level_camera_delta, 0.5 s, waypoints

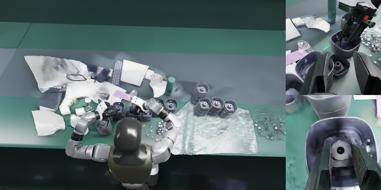R -33 1007 515, -59 79 18, 35 4 94, 24. L -149 917 472, 79 34 51, 55 -3 -84, 30. Camera 1141, 1 85 53, 100 -2 0

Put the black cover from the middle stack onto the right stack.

R545495511504471503488 L500500500500500500499
